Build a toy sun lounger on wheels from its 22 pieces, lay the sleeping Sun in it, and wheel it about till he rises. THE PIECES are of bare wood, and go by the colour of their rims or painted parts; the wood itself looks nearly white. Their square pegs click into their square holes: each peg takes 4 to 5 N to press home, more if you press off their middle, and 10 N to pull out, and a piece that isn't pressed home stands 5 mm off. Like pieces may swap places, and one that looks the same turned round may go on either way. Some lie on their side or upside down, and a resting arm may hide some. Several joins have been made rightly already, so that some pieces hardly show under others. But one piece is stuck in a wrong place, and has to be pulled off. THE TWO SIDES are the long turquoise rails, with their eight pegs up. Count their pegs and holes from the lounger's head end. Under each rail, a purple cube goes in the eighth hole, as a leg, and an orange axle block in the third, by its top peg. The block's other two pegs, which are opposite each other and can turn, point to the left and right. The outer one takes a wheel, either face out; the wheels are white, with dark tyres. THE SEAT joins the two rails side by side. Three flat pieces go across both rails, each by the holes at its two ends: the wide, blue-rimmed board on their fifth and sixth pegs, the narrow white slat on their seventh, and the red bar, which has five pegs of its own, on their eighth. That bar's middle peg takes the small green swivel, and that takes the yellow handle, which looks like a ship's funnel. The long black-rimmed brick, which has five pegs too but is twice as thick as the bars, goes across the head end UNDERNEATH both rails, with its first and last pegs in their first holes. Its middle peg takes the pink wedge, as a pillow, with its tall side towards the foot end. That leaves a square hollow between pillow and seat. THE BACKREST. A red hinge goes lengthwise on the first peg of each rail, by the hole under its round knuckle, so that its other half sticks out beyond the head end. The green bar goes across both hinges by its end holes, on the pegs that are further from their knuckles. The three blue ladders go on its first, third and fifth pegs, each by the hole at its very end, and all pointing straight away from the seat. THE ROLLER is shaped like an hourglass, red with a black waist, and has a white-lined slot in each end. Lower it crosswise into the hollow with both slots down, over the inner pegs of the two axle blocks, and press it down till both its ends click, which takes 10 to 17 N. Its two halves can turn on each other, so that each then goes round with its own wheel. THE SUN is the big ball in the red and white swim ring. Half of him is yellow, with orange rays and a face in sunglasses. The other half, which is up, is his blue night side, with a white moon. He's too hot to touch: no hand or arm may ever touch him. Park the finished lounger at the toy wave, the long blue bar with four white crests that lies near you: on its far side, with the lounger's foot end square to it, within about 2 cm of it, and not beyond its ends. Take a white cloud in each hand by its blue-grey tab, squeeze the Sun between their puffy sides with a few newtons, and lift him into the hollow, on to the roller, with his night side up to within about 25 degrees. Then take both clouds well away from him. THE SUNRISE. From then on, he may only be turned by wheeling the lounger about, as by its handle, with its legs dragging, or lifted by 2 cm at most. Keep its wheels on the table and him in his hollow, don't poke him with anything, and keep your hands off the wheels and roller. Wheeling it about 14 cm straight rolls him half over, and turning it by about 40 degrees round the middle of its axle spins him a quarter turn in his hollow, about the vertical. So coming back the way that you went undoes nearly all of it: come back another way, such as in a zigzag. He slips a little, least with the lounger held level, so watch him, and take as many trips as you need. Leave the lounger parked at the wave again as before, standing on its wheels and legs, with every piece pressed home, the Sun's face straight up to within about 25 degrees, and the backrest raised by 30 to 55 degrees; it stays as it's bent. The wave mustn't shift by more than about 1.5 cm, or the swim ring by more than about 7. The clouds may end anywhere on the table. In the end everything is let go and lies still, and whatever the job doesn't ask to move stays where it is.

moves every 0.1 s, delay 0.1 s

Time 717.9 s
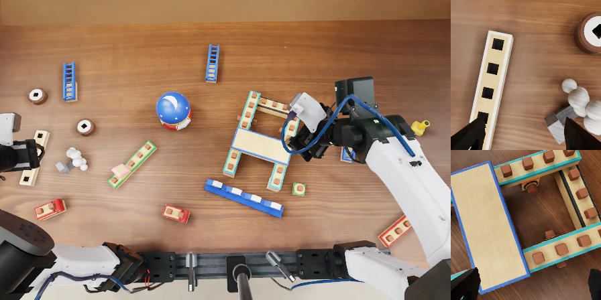C572 R545665320462585537565497576080 L374678310497590543600500507055

R537504491495522499500 L474524514507515500500
R530507491495518499500 L480517512506512500500
R531508489495519499500 L484514510506510500500
R534508487495521500500 L485511511507510501500
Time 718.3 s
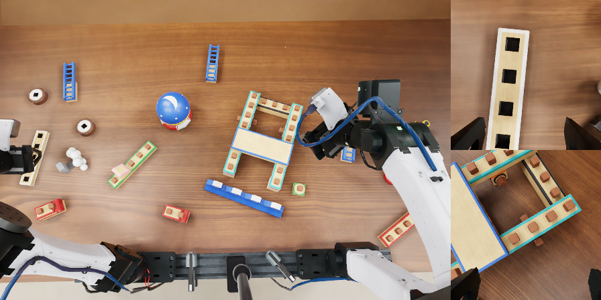C572 R553662319468585543577497563080 L368686311502589545600499498055

R540506485495525500500 L488507510506507501500
R541504484496527500500 L494503507505505500500
R540505482496527500500 L497498508504504500500
R540507480496527500500 L497496508504503500500
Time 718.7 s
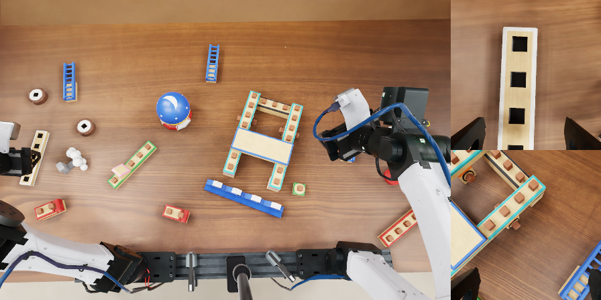C572 R564659317480584550590496543080 L366689312504589546600499492055

R539508479496527501500 L497497508504502500500
R538508478496528501500 L498498507504502500500
R536508477496527501500 L498499506503501500500
R535508476497527502500 L499499504
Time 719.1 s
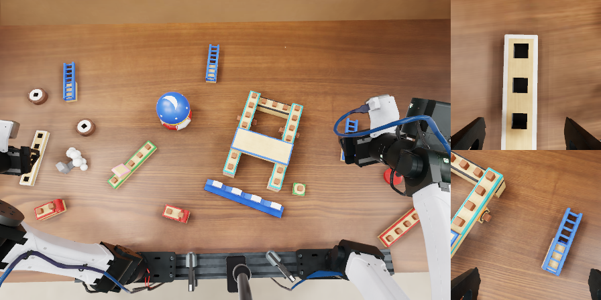C572 R575655312494583555598496517080 L365688313504587548600500491055

R534509475497528502500 L499499502
R533509473497528502500
R530510473497527502500
R527511475497524502500
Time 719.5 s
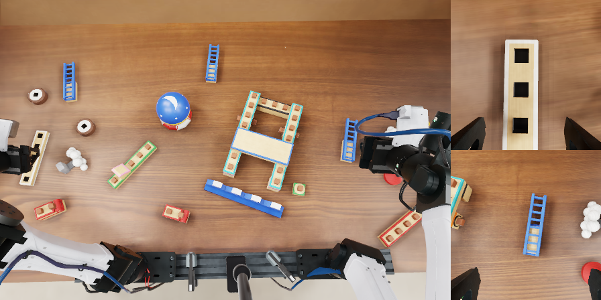C572 R585652305508582557599498490080 L365688314505587550600500490055

R522513479497520502500
R518514481496517502500
R515515482496515502500
R513515483496513502500
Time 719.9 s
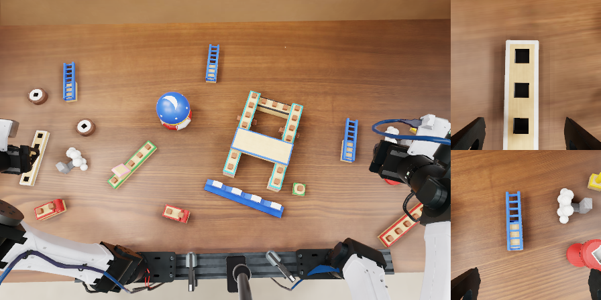C572 R591651300518580557596499471080 L365688314505587550600500490055

R512515485496511502500
R509516488496509502500
R509516488496508502500
R508516487495509502500
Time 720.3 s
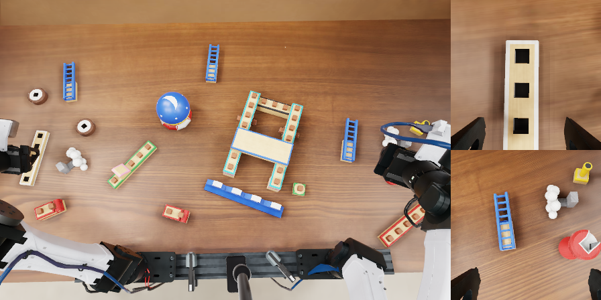C572 R594650298523580556593500463080 L365688314505587550600500490055

R509515487495509502500
R508516489496508501500
R507515491496506501500
R505516493495504501500
